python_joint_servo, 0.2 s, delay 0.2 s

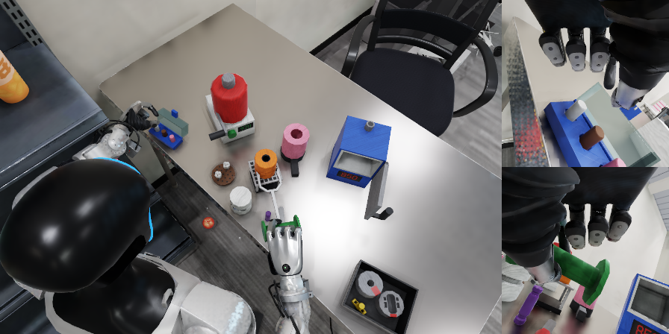R joints 24 -26 -6 -16 -90 -12 -50, 212 -190 82, 65 34 -68, -60 -31 -73, 20, tips 13 -88 135, 13 -122 134, 15 -88 86, 26 -92 78, 38 -100 70. L joints -45 61 -39 18 -28 14 21, 422 203 62, 47 -73 -50, 83 55 -3, 18, tips 7 88 129, 6 122 128, 11 95 81, 26 99 78, 41 102 69. Camera 1 -184 781, 43 13 -89, 28 -96 0
right.servo_j([0.411, -0.449, -0.110, -0.271, -1.575, -0.204, -0.872])
right.gripper.move(0.020)
right.move_thumb(0.013, -0.088, 0.135)
right.move_index(0.013, -0.122, 0.134)
right.move_middle(0.015, -0.088, 0.086)
right.move_ring(0.026, -0.092, 0.078)
right.move_little(0.038, -0.100, 0.070)
left.servo_j([-0.792, 1.063, -0.677, 0.316, -0.493, 0.243, 0.358])
left.gripper.move(0.018)
left.move_thumb(0.007, 0.088, 0.129)
left.move_index(0.006, 0.122, 0.128)
left.move_middle(0.011, 0.095, 0.081)
left.move_ring(0.026, 0.099, 0.078)
left.move_little(0.041, 0.102, 0.069)

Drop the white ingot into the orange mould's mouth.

right.gripper.move(0.000)
right.move_thumb(0.013, -0.087, 0.136)
right.move_index(0.013, -0.121, 0.134)
left.servo_j([-0.773, 1.055, -0.691, 0.488, -0.438, 0.021, 0.263])
left.gripper.move(0.021)
left.move_index(0.007, 0.121, 0.128)
